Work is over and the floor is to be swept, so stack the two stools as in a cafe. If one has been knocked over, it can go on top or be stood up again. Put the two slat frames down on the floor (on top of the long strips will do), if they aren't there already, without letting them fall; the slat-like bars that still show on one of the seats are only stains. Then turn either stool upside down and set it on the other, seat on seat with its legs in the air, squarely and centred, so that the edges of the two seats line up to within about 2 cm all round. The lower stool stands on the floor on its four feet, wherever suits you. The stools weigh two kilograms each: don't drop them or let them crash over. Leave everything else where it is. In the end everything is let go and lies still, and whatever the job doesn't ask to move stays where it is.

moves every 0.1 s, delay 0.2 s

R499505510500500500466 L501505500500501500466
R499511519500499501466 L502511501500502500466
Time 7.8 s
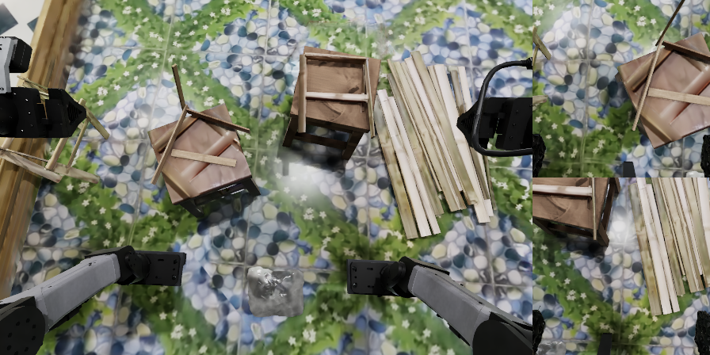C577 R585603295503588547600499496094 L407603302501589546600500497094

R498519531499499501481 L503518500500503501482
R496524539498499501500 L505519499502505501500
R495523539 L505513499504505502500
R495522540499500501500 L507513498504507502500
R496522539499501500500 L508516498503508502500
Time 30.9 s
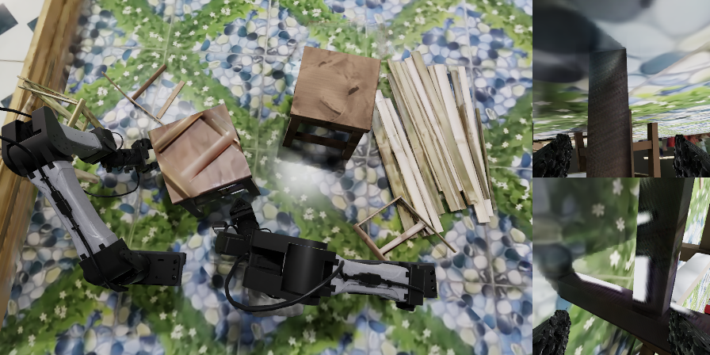C577 R470717276472561574478421557062 L400736325567569527471490595062

R488489505509502502500 L511488495500497486500
R487489504509502503500 L511489495500497487500
R486489503509501503500 L511489495500497487500
R488489503508501503500 L510489495500497487500
R491490503506501502500 L509489495500498488500
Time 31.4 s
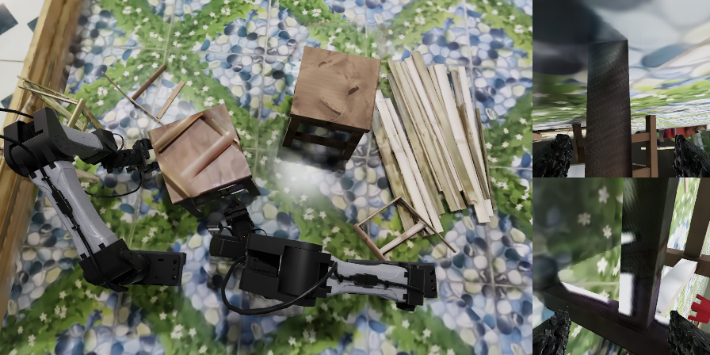C577 R467716277471557577478418552062 L401735325570566528470491595062

R494490502505502502500 L508489494500498489500
R495491502505502502500 L508489494500498489500
R495492502504502502500 L508489493500498490500
R495492501504502502500 L507491494500498491500
R496493501503501502500 L507493495500499493500
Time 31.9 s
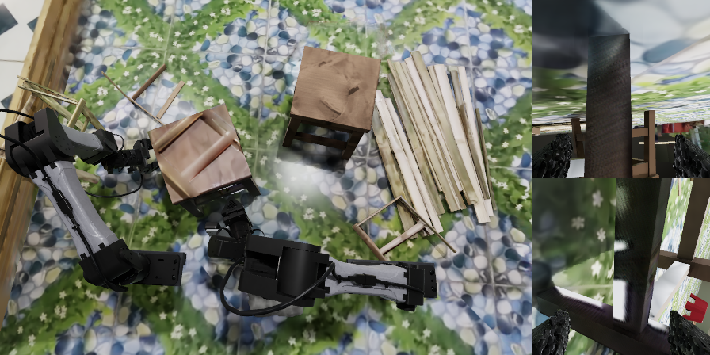C577 R466715277471555579478416550062 L402735325572563529469492595062

R498496500 L506496496500500495500
R500498501 L505498496
L503500496
L501501498
hold
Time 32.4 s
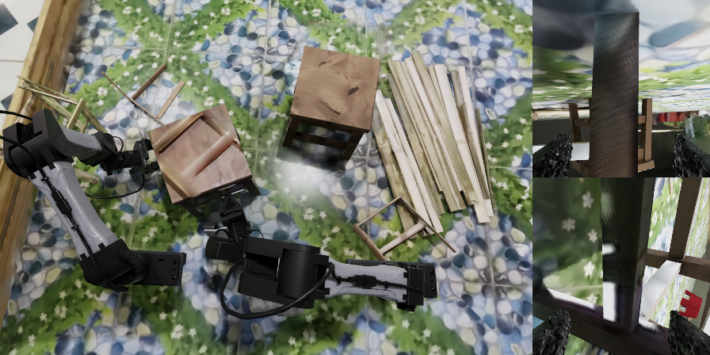C577 R465714277471552580480415548062 L403733324576558530467495594062

hold
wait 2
R500503503 L501502501
R498505506 L503504502
R497507509 L505505503
R495508510 L506506504
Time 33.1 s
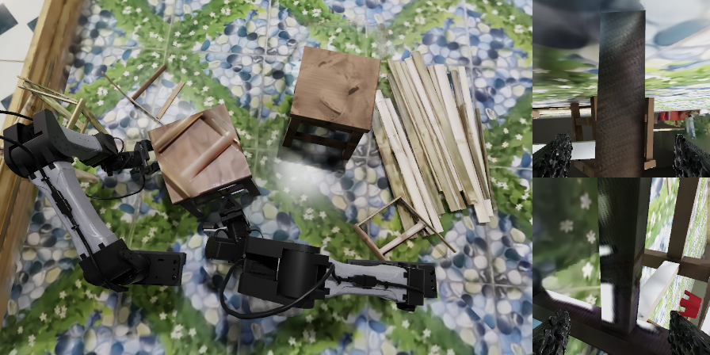C577 R464714277471552580480414548062 L404733323576558530467495594062

R495506512 L505506506
R495506513 L507506507
R494506513 L508506508
R494507512 L508506508
R493508512 L508506509
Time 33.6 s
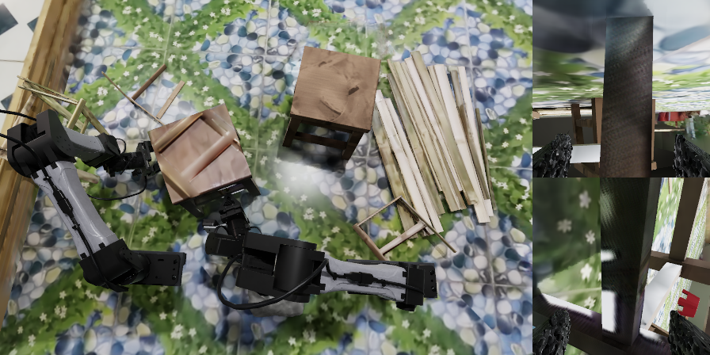C577 R464716280472551581480414547062 L405735323576558529467496594062

R493508510 L507505508
R492508510498498501500 L507505508
R492509510497498501500 L507505509
R492509511497498502500 L507506509
R492509512497498502500 L508506509
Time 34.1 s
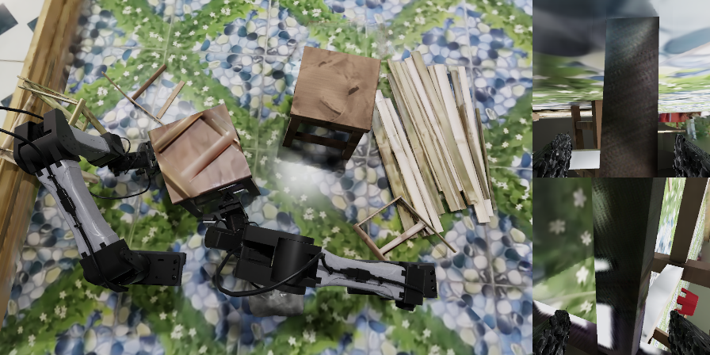C577 R463718284472550582480414546062 L408737324576558529467496594062

R493508510497498502500 L507505509
R492508510497498501500 L506504510
R492508509497498501500 L506504510
R492508509497498501500 L506504510
R494508509497498501500 L507504510
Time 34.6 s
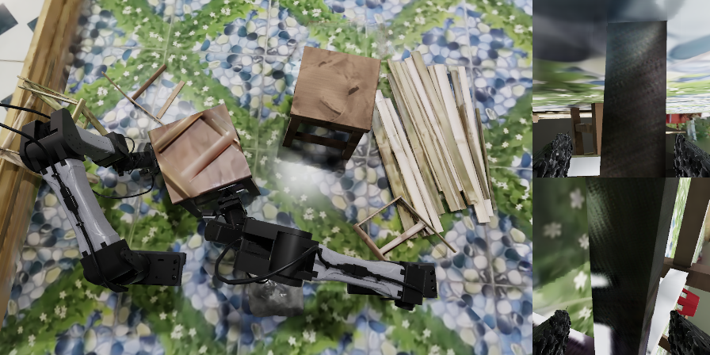C577 R461720288472550582480414546062 L410739324576558529467496594062

R494509509497498501500 L506503510
R494508509497498501500 L506503511503499501500
R494506506497498502500 L504501510503499501500
R494504504497498502500 L503501509
R495503502497498502500 L502500508
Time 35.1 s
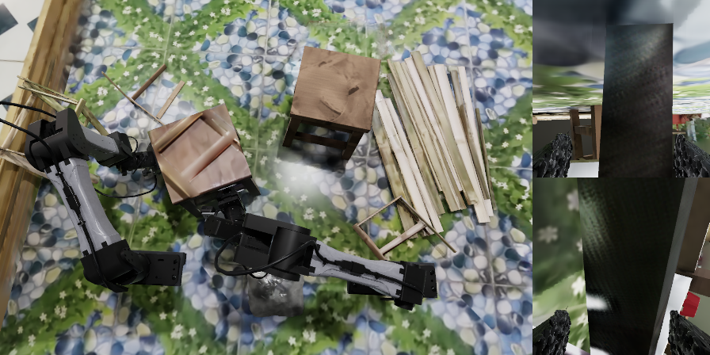C577 R461722291473550582480414546062 L412740325576559529467496594062

R495503502497498502500 L502500507
R495503502497498502500 L502500507
R495503502497498502500 L503500507
R496503502 L502499505
R498502501 L502499504
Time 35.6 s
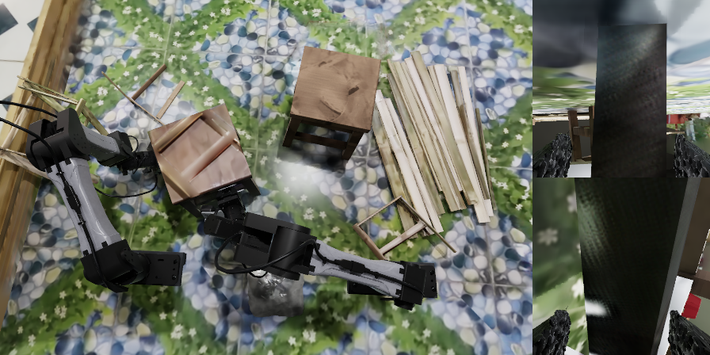C577 R460723291472551581480414547062 L412740326575559530467495594062

L500499502
hold
hold
hold
hold
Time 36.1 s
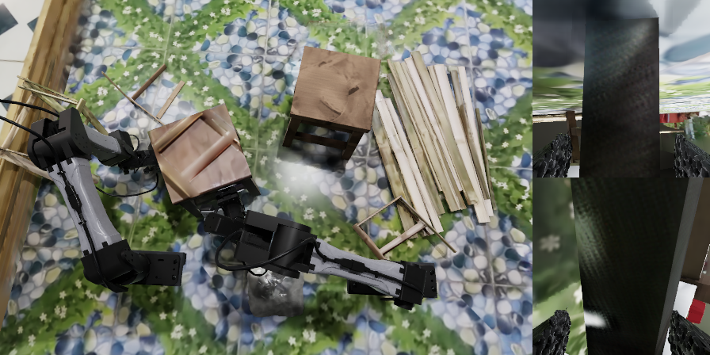C577 R459723291470552580481415548062 L412740327575558531467494594062

R501500500501500499460 L500500500500500500460
R501500500501500499460 L500500500500500500460
R500500500501500500460 L500500500500500500460
R502503498499500499465 L499500501500500500470
R501502498499500499465 L499500501500500500470
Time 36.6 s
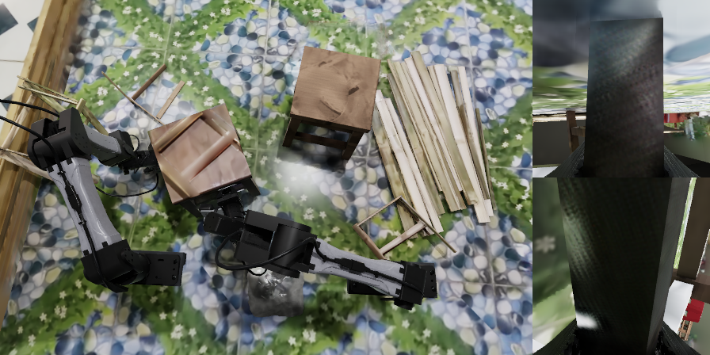C577 R459723292470551581482414548036 L412740327575558530467494594030

R501502498500499499465 L499500501500500500470
R501502498
R502502498
R502502499
R502502499
R502502499
R502502499
R502502499
R502502499
R502502499
R502502499
R502502499
R502502499
R502502499
R502502500
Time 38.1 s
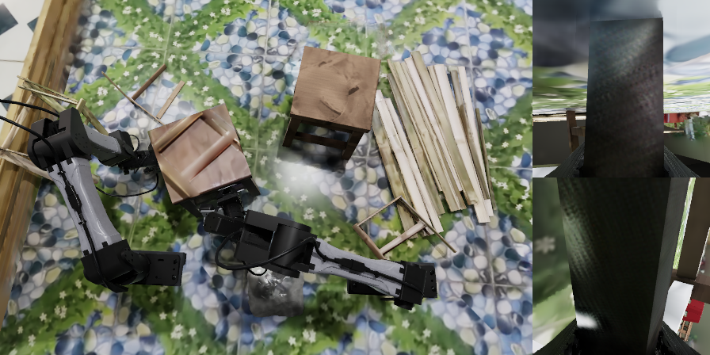C577 R459723292469551580482414548036 L412740327575558530467494594030

R502502500
R502502500
R502502499
R502502500
R502502500
R502502500
R501502499
R502502500
R502502500
R502502500
R501502499
R501491501501501498490 L499489504502500499490
R500481504502501497490 L499478506503500499490
R501463505504501496490 L500460508505500498490
R501446506506501495490 L502441510506500497490
R507430496505504496490 L513427507506503497490
R504434500507505496490 L512430513507504496490
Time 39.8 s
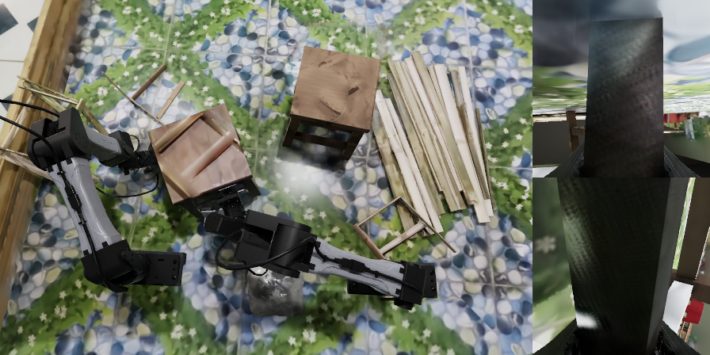C577 R460722290468552579481415548036 L413740325575559530466496594030

R510427496509509494490 L523422514510507494490
R507438501511508493490 L518432519512506493490
R515444492511510493490 L529439512511508493490
R519449487511511492490 L538444510512510492490
R519453488511510492490 L536448510512509492490
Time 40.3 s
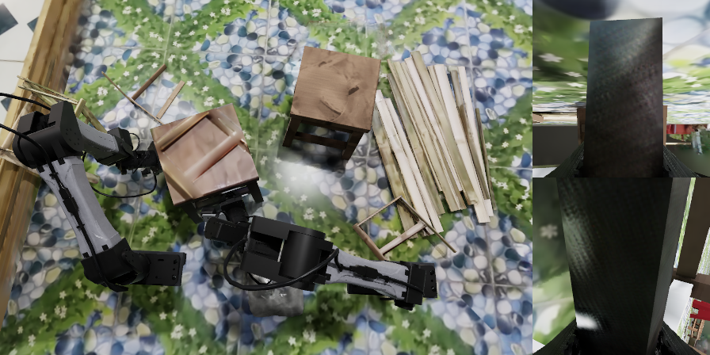C577 R464712286471555579486416553036 L418730321574563523470499596031

R522454486512511492490 L541449509512510491490
R524455486512511491490 L544450508512510490490
R518455492512509491490 L536451511512508490490
R521456491511509491490 L539451510513508490490
R522456490511509491490 L542451509512508490490
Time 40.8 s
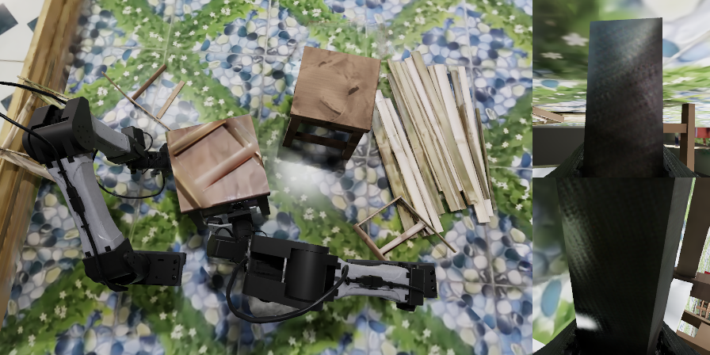C577 R472711276480556581493417556036 L430729316575564514481501598031

R527456486511509491490 L548451506512509490490
R529456484511509491490 L552451506513510489490
R530456485511508491490 L552451504512509488490
R529455485511507491490 L551451504512509488490
R529455485511506491490 L550450504512508487490
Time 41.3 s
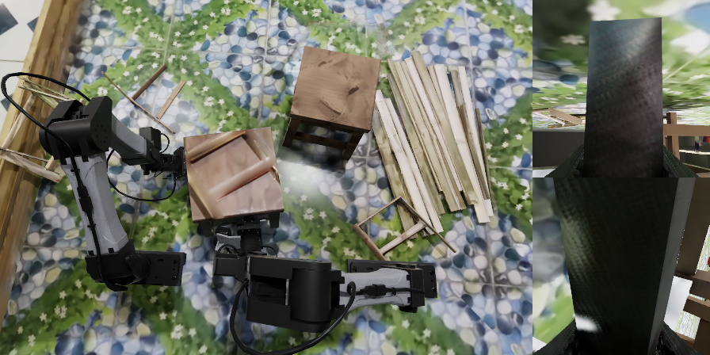C577 R481711267489556582500418557036 L442729310574567506490501600030

R529455485511506490490 L550450504513508486490
R529456485512505490490 L550451503513507485490
R530456484512504489490 L550452502513507485490
R529463485512503489490 L551459502513506484490
R529470485511503489490 L552467503513506483490
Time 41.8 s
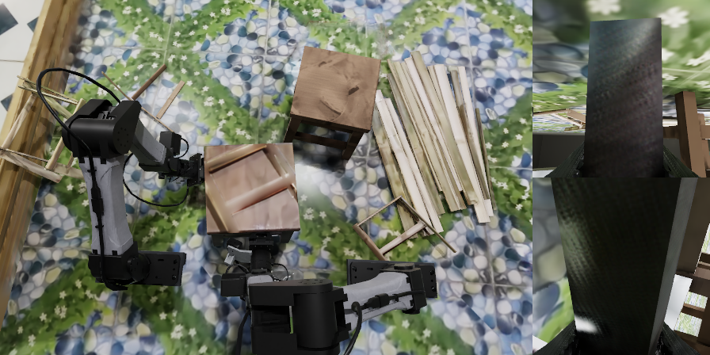C577 R490710256497557582505418557036 L455728302573568500498502600030

R526483491511501488490 L546480506513505483490
R522496495511500489490 L541494507512505483490
R514502501511499489490 L531500511511503483490
R508501504510498490490 L525499514511503483490
R504494508511497490490 L520490518512503484490
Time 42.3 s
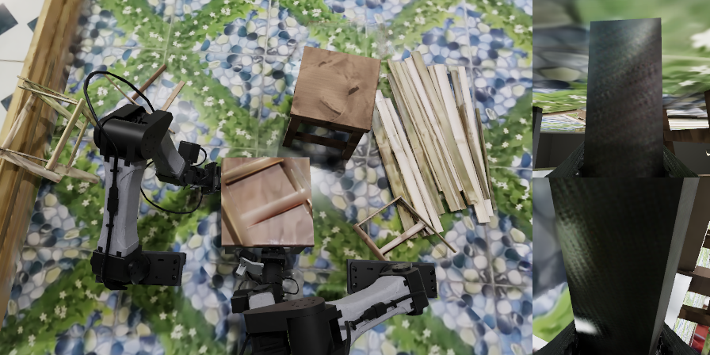C577 R499716249503557582506418556036 L465735296574567497502502600030

R502494507509498493490 L517491517510503486490
R501494506508499495490 L514491514508503489490
R501494504506499496490 L512492511506503490490
R500491504505499497490 L510489509505502492490
R500492502504500498490 L508491506504502493490
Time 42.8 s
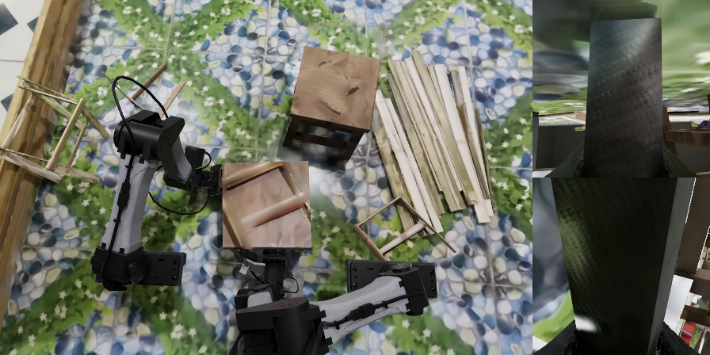C577 R499722250504552585501415552036 L468739299579561500503496600031

R500493501504500498490 L507492505503501494490
R500495501503500499490 L506495504503501495490
R500497500 L505497502502501496490
R499498499501500500490 L505500501501501497490
R499500498 L504503500
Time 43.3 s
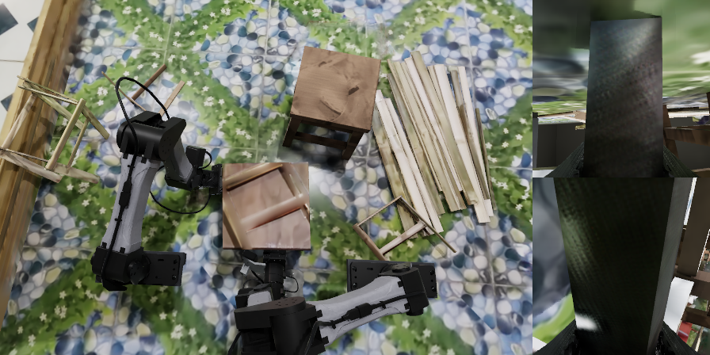C577 R500723250503551586500414551036 L468740300580560501503494600031

R499501498 L504503500
R499501498 L504503500
R499501498 L504503501
R499501498 L504503501
R499501498 L504503501
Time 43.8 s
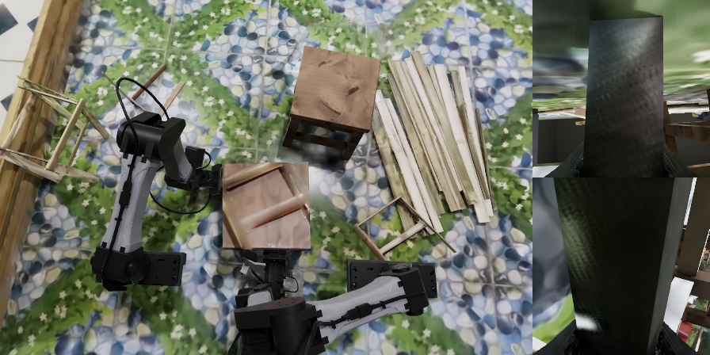C577 R500723250503551586500414551036 L468740300582558501503494600031

R499501498 L504503501
R499501498 L504503501
R499501498 L504503501
R499501498 L504503501
R498499498501500501528 L501501502501500500533
R498496498501500501528 L499499503502500500533
R499498499500500500525 L500499501501500500528
R495495499 L500499496
R493488491 L497497495
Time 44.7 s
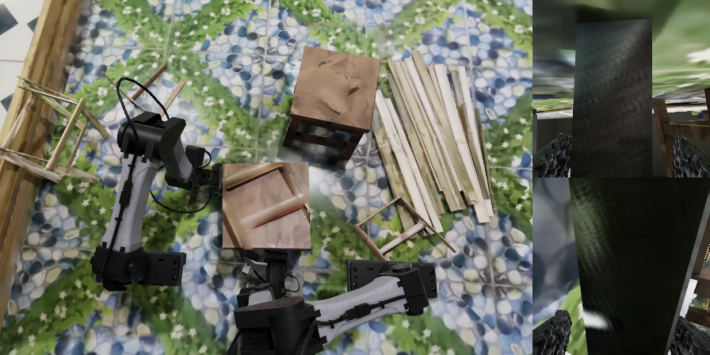C577 R501724250505551586498414551062 L469740301582557501503493600062

R492482483502499503500 L494494495
R492474471501500503500 L490492495
R493466463501502503500 L488489496
R491465467500504504500 L488488498
R490459464496510507500 L488485500
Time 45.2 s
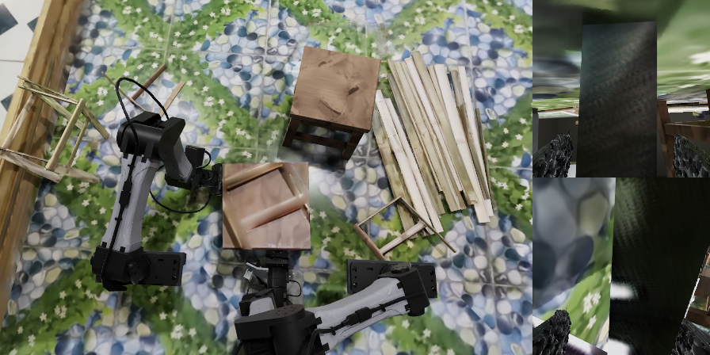C577 R503723245503551586494414551063 L467741300582557500503495600062

R491453463493514508500 L489481503503502500500
R493449466493516508500 L489479505504502500500
R497445470492520507500 L486475507504501499500
R504444475491523505500 L483474505504501499500
R508443481491526504500 L479474502502500499500
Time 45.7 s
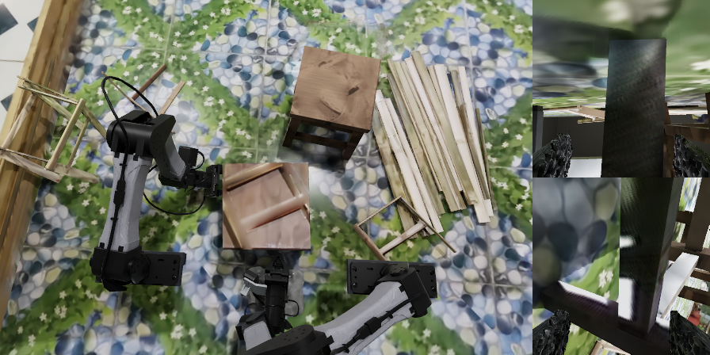C577 R502716233510559580503419559063 L463739299582558499503497600062

R509442485491527504500 L478474501501500500500
R510444489491528503500 L479475500500500500500
R511445493491529502500 L481475498499500500500
R512446496491529502500 L483477496497500499500
R512447497491529502500 L485478494495500499500
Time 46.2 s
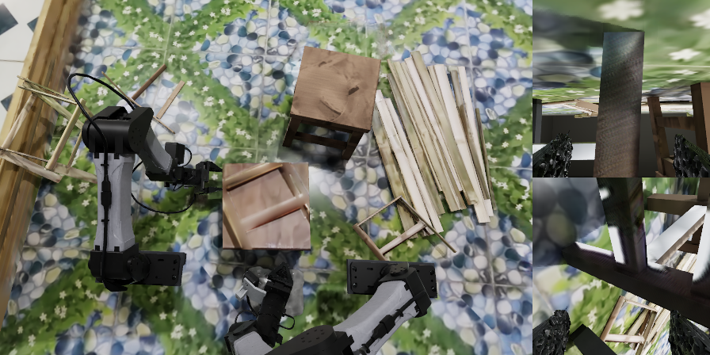C577 R506704228530569566522428566063 L454733300582557501500498600062

R512447499492528502500 L487480492494500498500
R514448501492528501500 L489480493493500498500
R517449504492528500500 L491481493492500498500
R519450506492529499500 L492482496492499498500
R522451507493529498500 L494482499492499498500
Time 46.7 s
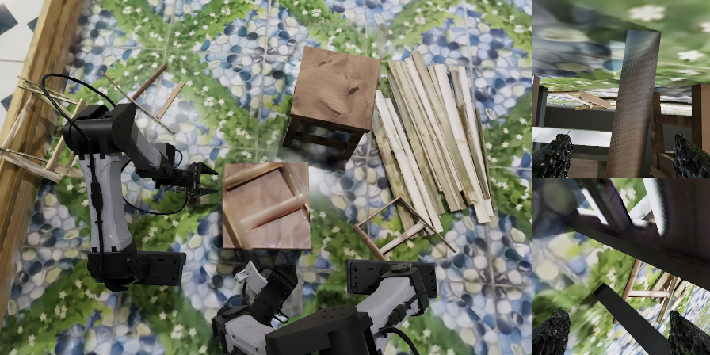C577 R508694229545578543545438565063 L449730296583556496499510600062

R525452508493528497500 L495483498492499498500
R526454508493528497500 L496483498491499498500
R526454508493528497500 L497484497490499498500
R525456509493528498500 L497485496490499498500
R526457509493528497500 L498486494489499498500
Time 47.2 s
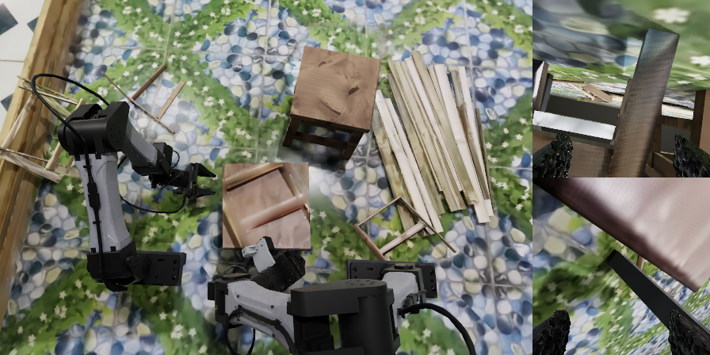C577 R513686234555582517565446554063 L448729295584553491497521598062

R526459508493528497500 L498487492488499498500
R526460508493528497500 L499489490487499498500
R527462507493527497500 L499490489487499498500
R527463507492527497500 L500491486485499498500
R526465507492527496500 L500493483484499498500
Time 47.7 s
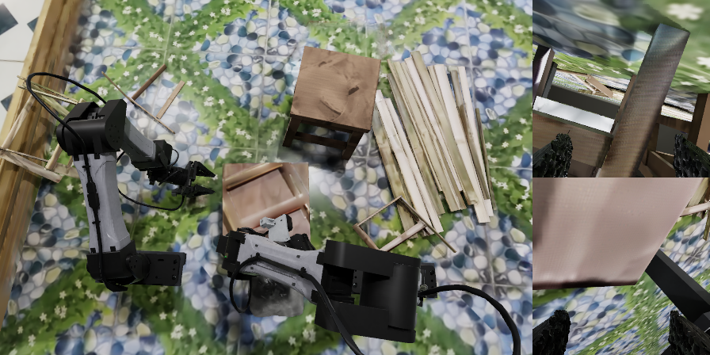C577 R520680241555583490580451536063 L448727295585551486497531595062

R525467507492527496500 L500494481483499498500
R525470505492527496500 L501495480482499498500
R525471504492527496500 L501494480482498498500
R524473502491526495500 L501494481482498498500
R523474502491526495500 L501494481481498498500
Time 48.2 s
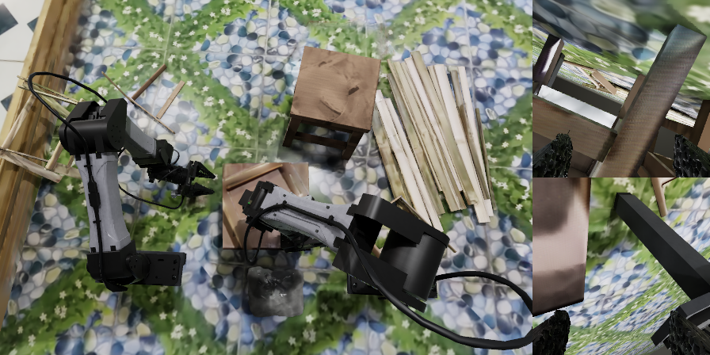C577 R527677247548580465587453512063 L448726294586547481497541591062

R522476500491526494500 L501494481480498499500
R522479498490526494500 L502493480480498499500
R521481496488526493500 L502492480479498499500
R519484495487526492500 L502493480479499499500
R517487493486526491500 L503493480479499499500
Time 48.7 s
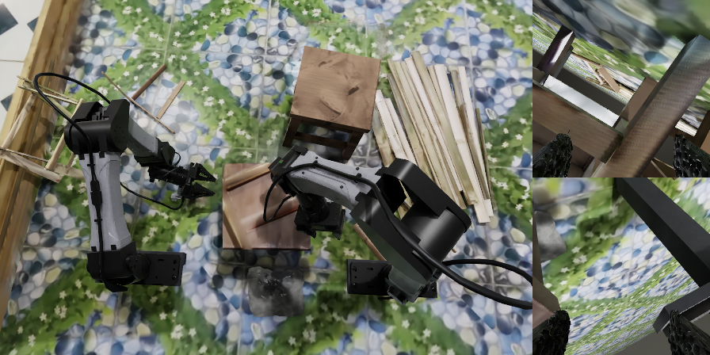C577 R534677252533577445588453488063 L448726292587543476497553585062

R516488491485526490500 L503492479479499499500
R514489490484526490500 L503491479479499499500
R512490491484526490500 L503491479479499499500
R509490491484526490500 L503490479479499499500
R507491492484526491500 L503490479478499499500
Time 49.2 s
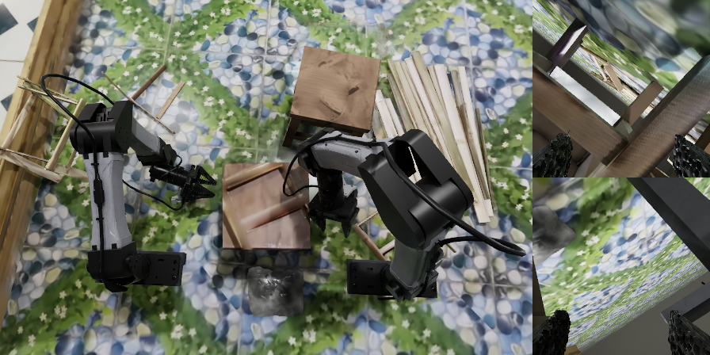C577 R540681254518567428579447470063 L449726290588539472497564577062

R504492493484526491500 L504490479478499499500
R502493493483527491500 L504490480478500499500
R499495495483527491500 L504489479478500500500
R497497496483526491500 L505488479477500500500
R494499499484526491500 L505488479477500500500
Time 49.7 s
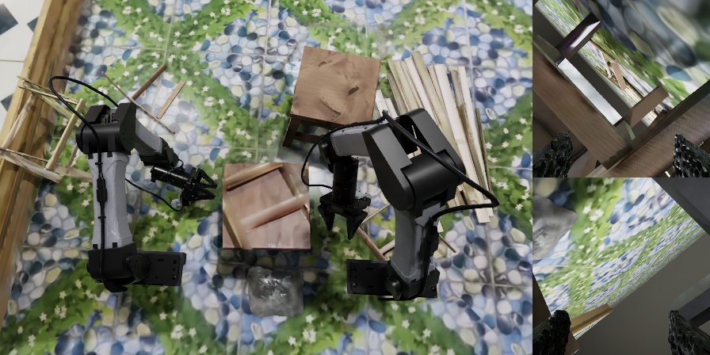C577 R543685252498553415566437459063 L449726288589533468497574567062

R492500502484526491500 L505489479477500499500
R490501505485526492500 L504488479477500499500
R489502508485526492500 L504487479477500500500
R488503509484526492500 L504486480477501500500
R487503511483526491500 L505486481477501500500
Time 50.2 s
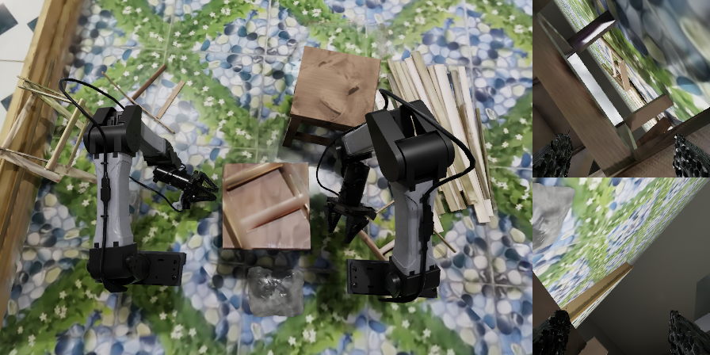C577 R543692251475538411550426455063 L450726285589527464497583556062

R486503512483526491500 L505487481477501500500
R485503513482526492500 L505486480476501500500
R485504515481525492500 L505486480476501500500
R485505517480525492500 L505486481476501500500
R484505519480525492500 L506485481476501500500
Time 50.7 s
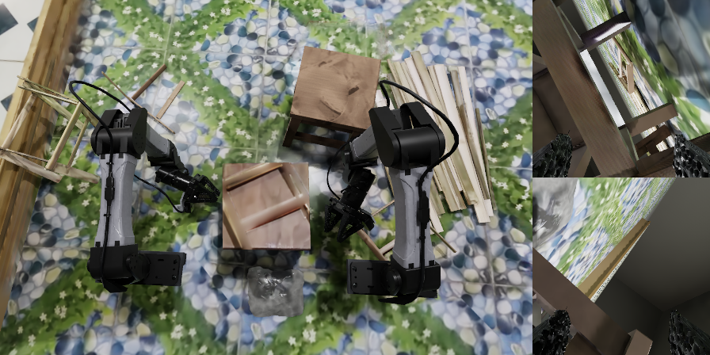C577 R540700251452525416533416457063 L452725283590521461498590544062

R484504521479525492500 L506484481476501500500
R484504524478525492500 L506484482476501500500
R484505526477525492500 L506484483476501500500
R484504529476525493500 L507484484476501500500
R484503532474525493500 L507484483476501500500
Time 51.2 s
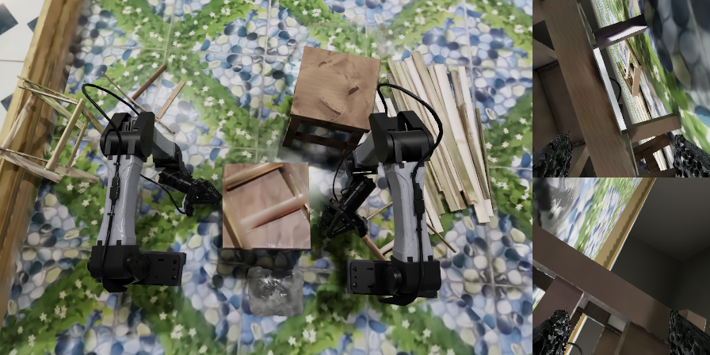C577 R536711255432515428519409464063 L454724281590514459499595530062

R483501536473524494500 L508484484476501500500
R484496537472522494500 L507484485477501500500
R486490535473518495500 L506484486480501500500
R488485533474515495500 L505484488482502501500
R490483530476513496500 L504485489484502501500
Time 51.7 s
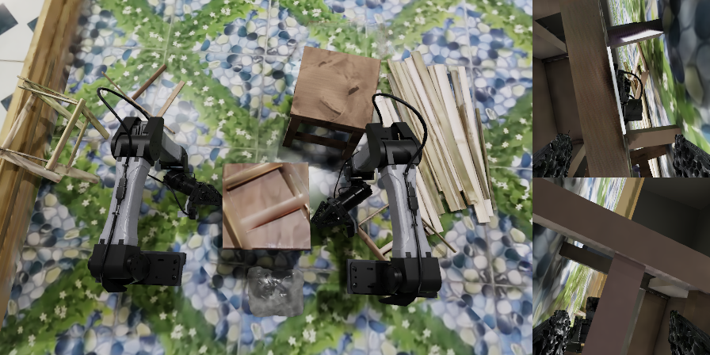C577 R531721262417508445509404473063 L457724278591506458501599516062

R491483527477511496500 L504486489485502501500
R492482525478509496500 L503487489485502501500
R493482523479508496500 L502487488485502501500
R494482522480507497500 L501488489486502501500
R494483521481507497500 L501488489486502501500
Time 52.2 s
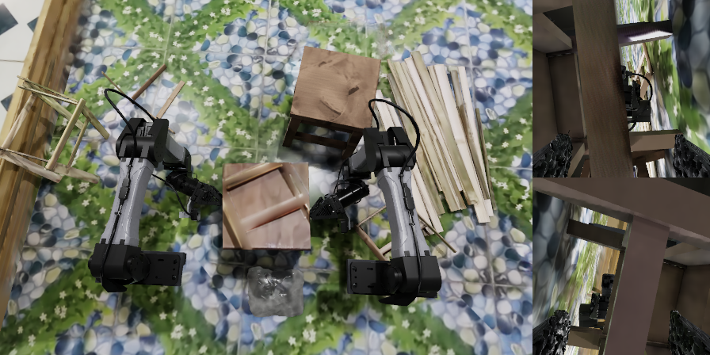C577 R528723268412504454505402482063 L459723278591504458501599511062

R494484520481506497500 L501488489487503501500
R495483518482505497500 L501488489487503501500
R496482517483504497500 L501488489488503501500
R497481514484503497500 L500488490489503501500
R497480513484502497500 L500489490489503501500
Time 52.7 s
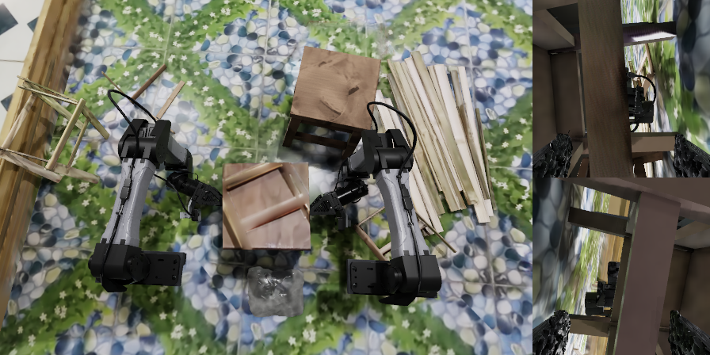C577 R527725271409502458504401486063 L460722278591502459501600508062

R498481513485502498500 L499489490489503501500
R498481512485502498500 L499489490489503501500
R498482511486502498500 L499490490491503501500
R498484507488501498500 L499492492493503500500
R499486505491500499500 L499495493495502500500
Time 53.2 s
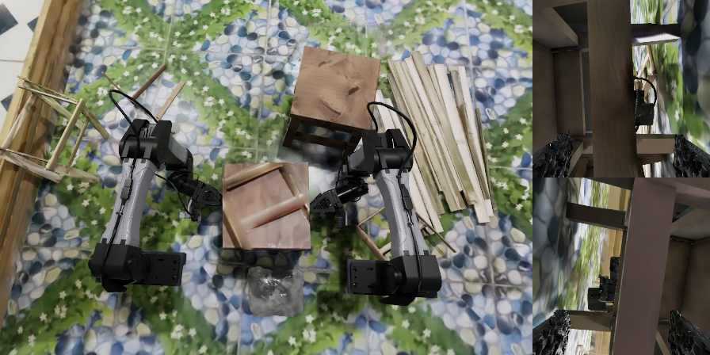C577 R527723273408501460502400492063 L460721277591501458501600503062

R499488504494500500500 L499497494497502500500
R499489504496500500500 L499499496
R499490504496500500500 L499500497
R500490504496499500500 L499500498
R500490504497499500500
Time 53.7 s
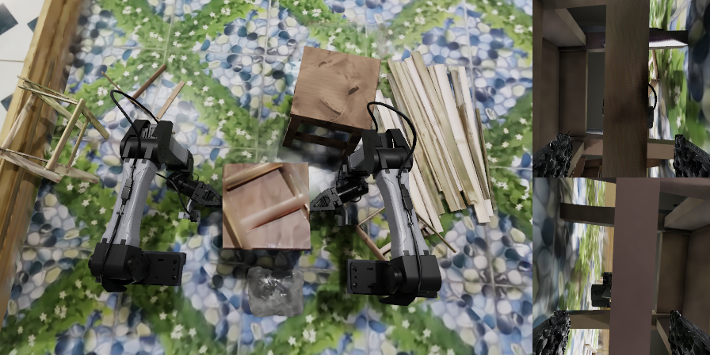C577 R527722273408500461501400497063 L460719276591499457500600498062

R500490503496499500500
R500491502496500500500
R500493500495500500500
R500494498494500500500
R500494498494500500500
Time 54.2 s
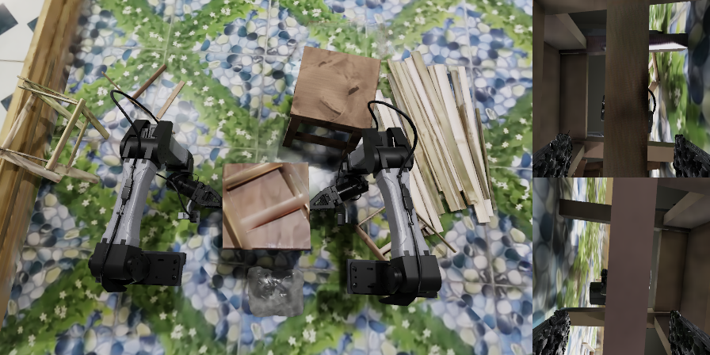C577 R527721274408501460501400495063 L460719276590499457500600498062

R500494498494500500500
R500494498494500500500
R500494498494500500500
R500494498494500500500
R500494498494500500500
R500494499495500500500
R500494499495500500500
R497494497495500500500 L504500499
R493494496495500500500 L507501497
R490494495495500500500 L510501496
R488494495495501500500 L512501497
R491494497495502500500 L510502501502497500500
R491495498496502500500 L511502503503496500500
R491495498496502500500 L512502504503496500500
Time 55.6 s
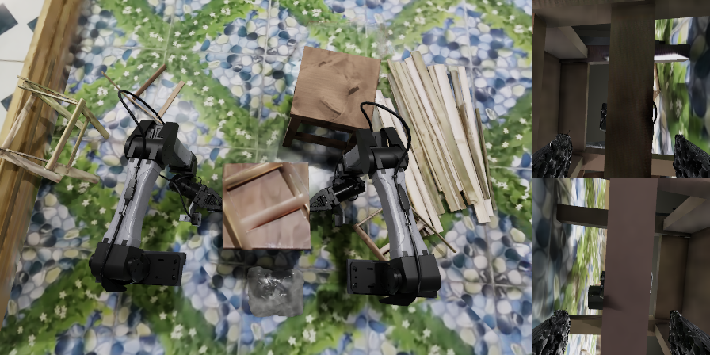C577 R523721272409500458501400496063 L462719272588498453500600496062

R489495497496502500500 L514502504503496500500
R488495496496502500500 L515502504503496500500
R491496497497503500500 L511502506503496500500
R492496498497503500500 L511501507503496500500
R493496498497503500500 L511501508503495500500
